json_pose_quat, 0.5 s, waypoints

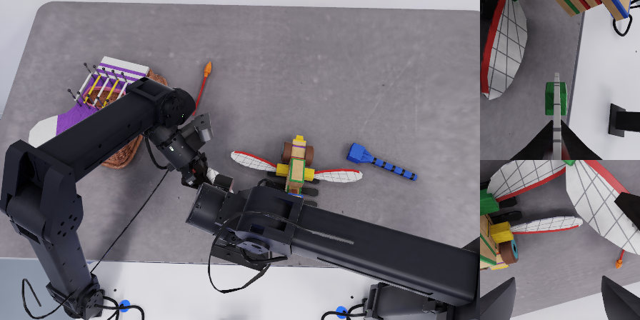R 203 -22 184, 58 3 -81, 23 95 20, 57. L 222 49 118, -50 -59 -64, -71 -15 69, 3. Camera -12 -14 824, 39 1 -92, 3 -100 0
{"right": {"position": [0.203, -0.022, 0.184], "rotation": [0.301, 0.140, 0.941, 0.061], "gripper": 0.057}, "left": {"position": [0.222, 0.049, 0.118], "rotation": [0.421, 0.758, -0.496, -0.052], "gripper": 0.003}}

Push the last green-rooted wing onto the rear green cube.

{"right": {"position": [0.222, -0.044, 0.183], "rotation": [0.238, 0.416, 0.873, 0.090], "gripper": 0.058}, "left": {"position": [0.222, 0.050, 0.118], "gripper": 0.000}}
